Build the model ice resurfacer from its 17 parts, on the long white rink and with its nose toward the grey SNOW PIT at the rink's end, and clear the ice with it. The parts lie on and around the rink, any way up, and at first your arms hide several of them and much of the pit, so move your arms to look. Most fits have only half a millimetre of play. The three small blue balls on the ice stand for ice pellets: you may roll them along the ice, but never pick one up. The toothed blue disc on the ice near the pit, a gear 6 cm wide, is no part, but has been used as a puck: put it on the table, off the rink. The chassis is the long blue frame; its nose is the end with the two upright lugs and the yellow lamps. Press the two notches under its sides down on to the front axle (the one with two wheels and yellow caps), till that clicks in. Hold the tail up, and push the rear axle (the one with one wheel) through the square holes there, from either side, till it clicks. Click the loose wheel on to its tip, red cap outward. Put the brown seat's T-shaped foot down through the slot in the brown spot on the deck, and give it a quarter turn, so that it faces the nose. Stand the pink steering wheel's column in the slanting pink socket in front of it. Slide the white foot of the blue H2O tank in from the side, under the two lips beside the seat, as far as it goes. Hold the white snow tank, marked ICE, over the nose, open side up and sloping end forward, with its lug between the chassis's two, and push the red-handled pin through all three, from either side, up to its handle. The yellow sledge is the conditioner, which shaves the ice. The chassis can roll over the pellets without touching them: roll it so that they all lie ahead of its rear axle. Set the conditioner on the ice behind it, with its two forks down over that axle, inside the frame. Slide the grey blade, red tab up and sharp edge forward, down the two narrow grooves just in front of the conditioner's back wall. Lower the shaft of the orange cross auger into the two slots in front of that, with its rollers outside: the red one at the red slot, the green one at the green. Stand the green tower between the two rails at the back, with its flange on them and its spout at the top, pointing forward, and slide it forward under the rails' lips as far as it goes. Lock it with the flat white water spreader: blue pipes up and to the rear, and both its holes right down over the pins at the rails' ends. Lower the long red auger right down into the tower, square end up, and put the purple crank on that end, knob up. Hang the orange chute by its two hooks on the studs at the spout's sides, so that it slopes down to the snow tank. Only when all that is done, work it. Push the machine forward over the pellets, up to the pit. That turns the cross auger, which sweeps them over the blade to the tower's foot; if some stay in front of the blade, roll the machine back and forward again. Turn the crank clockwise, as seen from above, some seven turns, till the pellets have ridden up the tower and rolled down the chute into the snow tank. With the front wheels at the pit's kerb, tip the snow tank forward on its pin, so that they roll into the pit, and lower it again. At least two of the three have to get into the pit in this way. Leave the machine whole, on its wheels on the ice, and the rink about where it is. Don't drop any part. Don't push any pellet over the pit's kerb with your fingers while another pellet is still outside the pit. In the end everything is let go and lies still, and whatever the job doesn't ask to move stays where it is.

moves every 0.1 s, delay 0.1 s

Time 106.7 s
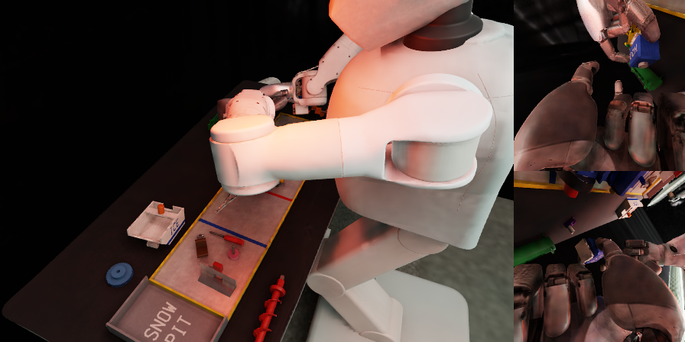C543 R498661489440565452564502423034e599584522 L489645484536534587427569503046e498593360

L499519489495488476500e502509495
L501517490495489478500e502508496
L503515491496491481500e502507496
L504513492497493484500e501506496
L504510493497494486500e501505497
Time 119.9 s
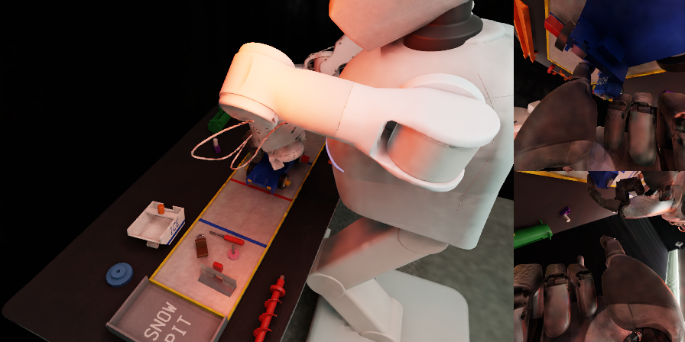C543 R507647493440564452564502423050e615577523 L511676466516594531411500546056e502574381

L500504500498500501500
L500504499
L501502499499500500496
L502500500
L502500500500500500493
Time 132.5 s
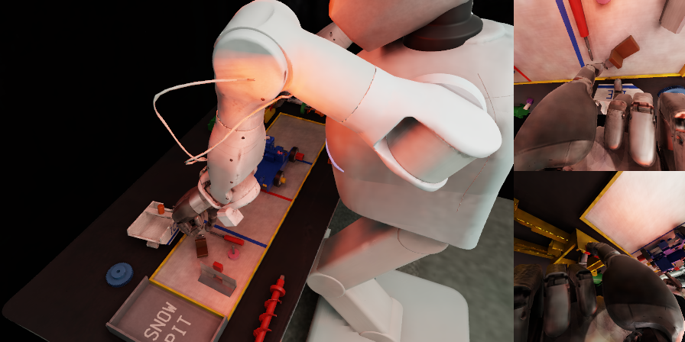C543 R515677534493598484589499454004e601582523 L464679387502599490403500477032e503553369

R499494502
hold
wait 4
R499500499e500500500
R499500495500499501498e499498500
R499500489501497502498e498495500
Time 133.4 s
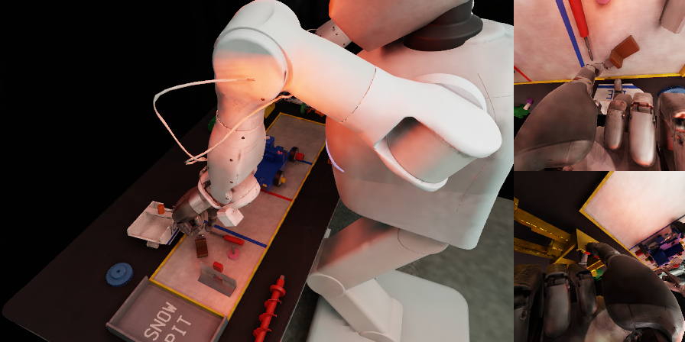C543 R515675533492598484589500454004e603579523 L464679387502599490403500477032e503553369

R499499483501495502498e497493500
R500499479501493502498e496491500
R502499476502493502498e496489500
R505498474501493503498e497488500
R508497473500493503498e498486500
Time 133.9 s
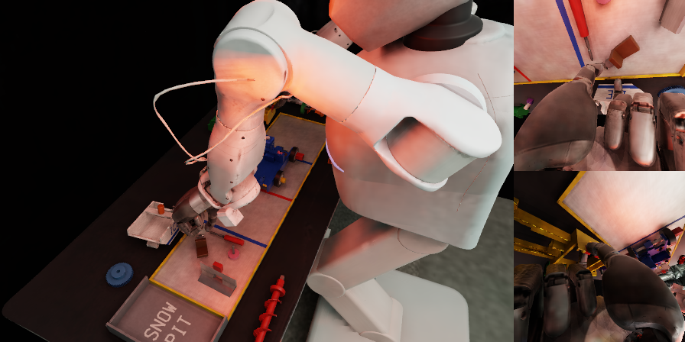C543 R516675521489598485593505465004e601574523 L464679387502599490403500477032e503553369

R511497474500494503498e498485499
R514496474500494503498e499483499
R518495475500495503498e500482499
R520494478499496503498e501482498
R522493480498498502498e503483498
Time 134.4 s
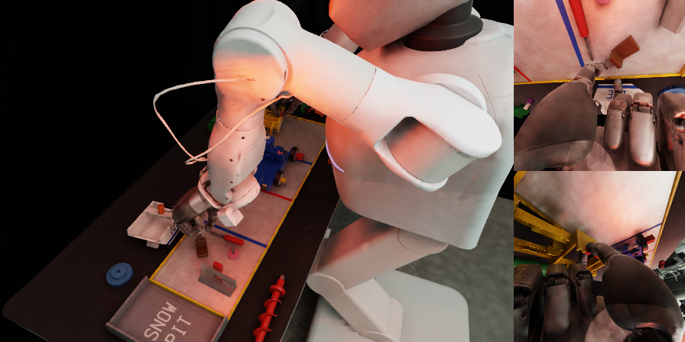C543 R525673508486598483596510474004e601565522 L464679387502599490403500477032e503553369

R523491481497499502498e504483497
R522490484497500503498e504484497
R520491487497501503498e505485497
R518491488497502502498e505487497
R516491490498502502498e505488497
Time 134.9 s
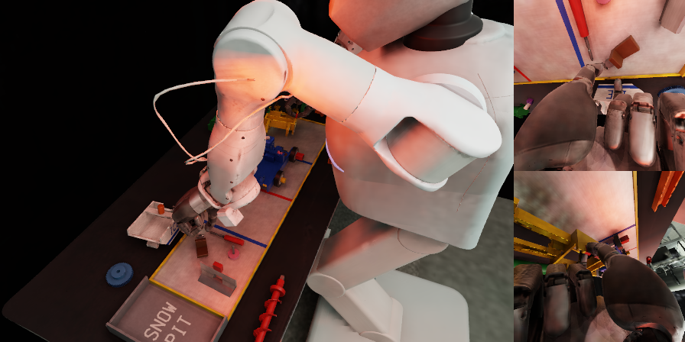C543 R537668499481596478595512472004e604558521 L464679387502599490403500477032e503553369

R513492493498502502498e505491498
R509494495e504493498
R504496497e502496499
R501499499e500499500
hold
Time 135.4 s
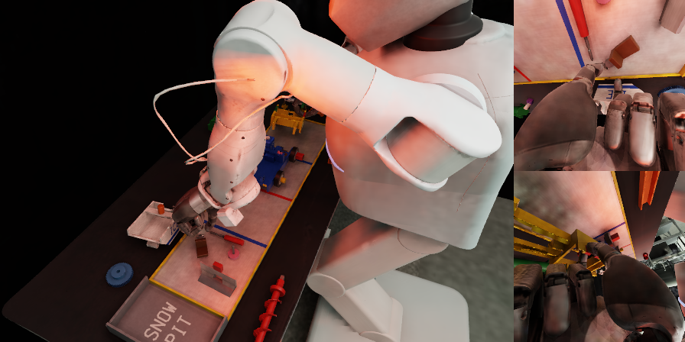C543 R541665497479595476595513471004e606555521 L464679387502599490403500477032e503553369

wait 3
R500503497499501499498e501504501
R499511489500504497498e503512503
R499519484501507494498e506521505
R500520484503509493498e509525505
R501517489505510493498e512524504
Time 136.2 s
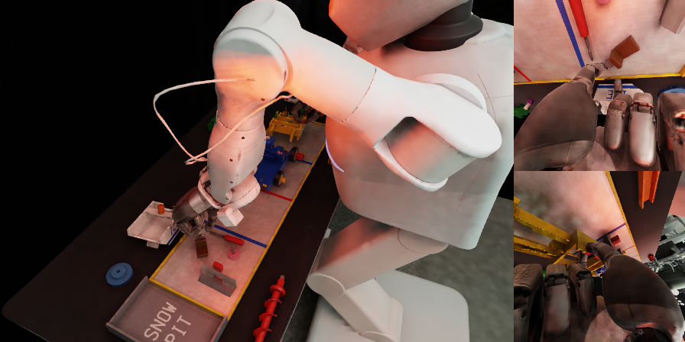C543 R540672491484597481592508462004e607561522 L464679387502599490403500477032e503553369

R502512496505509495498e512520502
R503507500504506497498e508512501
R502503500e503504500
hold
hold
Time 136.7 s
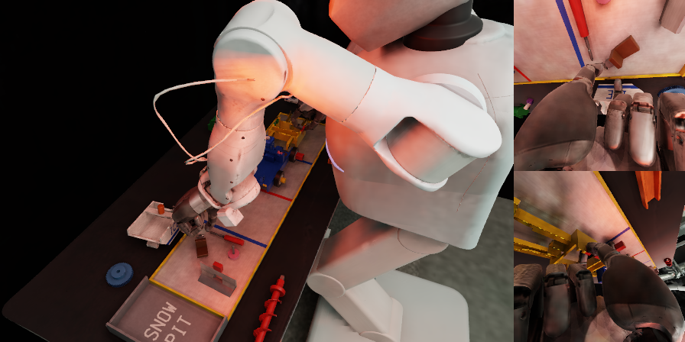C543 R541675490487598487589506454004e611567523 L464679387502599490403500477032e503553369

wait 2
R501501500
R501503499
R501503499
R501503499
R500503500
R500504500e503505500
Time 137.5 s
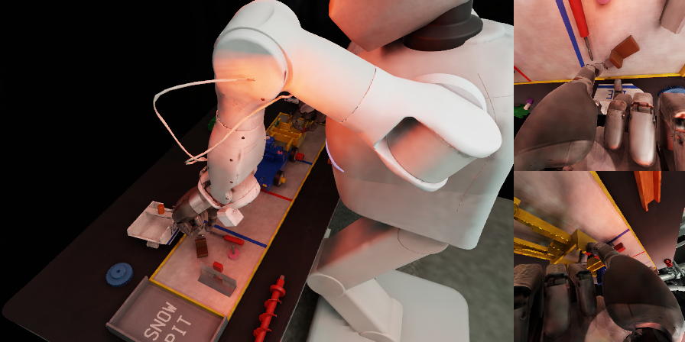C543 R541676490487598487589506454004e610568523 L464679387502599490403500477032e503553369

R500504500e504506500
R502504500
R501504500
R500504500
R500503500
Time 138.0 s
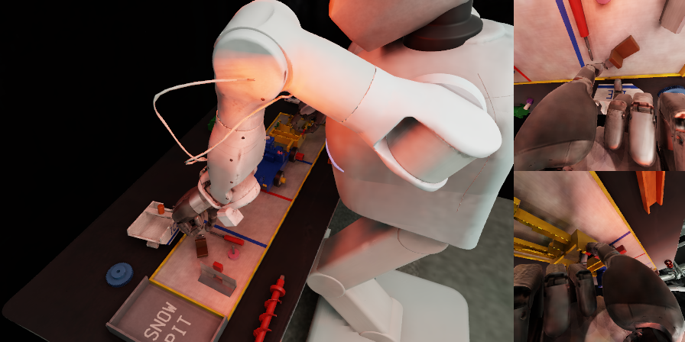C543 R541679490487598487589506454004e609570523 L464679387502599490403500477032e503553369

R500503500
R500504500
R500504500e502505500
R500502500e506505500
R501503500
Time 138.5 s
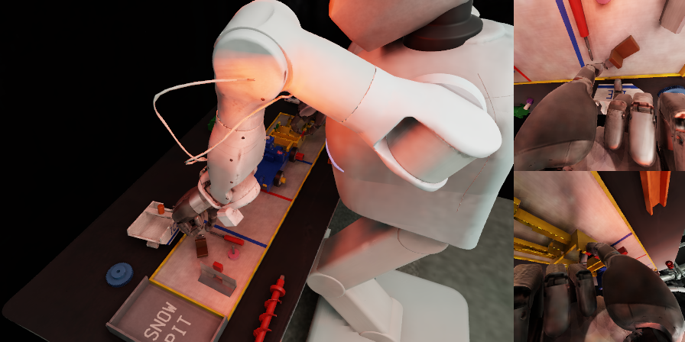C543 R541680490487598487589506454004e608571523 L464679387502599490403500477032e503553369

R500504500
R500503500
R501502500
R500503500
R500502500
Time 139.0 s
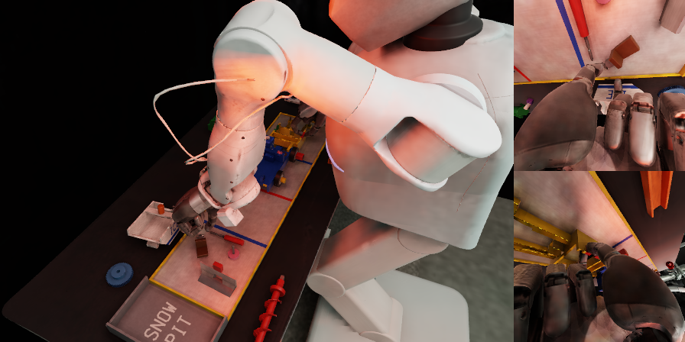C543 R541681490487598487589506454004e608572523 L464679387502599490403500477032e503553369

Re505503500
Re506503500
hold
hold
hold
